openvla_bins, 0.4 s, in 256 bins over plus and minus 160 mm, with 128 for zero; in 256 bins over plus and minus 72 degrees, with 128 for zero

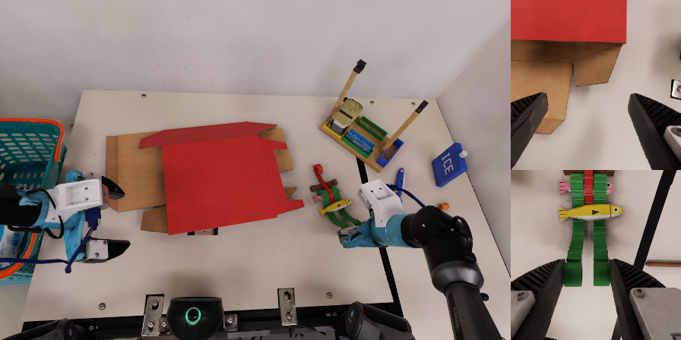R 230 136 698, -20 18 96, 94 -26 24, 50. L -276 100 623, 49 24 84, 24 89 -39, 92. Camera 711, 10 -47 -88

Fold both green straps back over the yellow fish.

115 81 142 123 130 128 108 128 128 128 128 128 128 255
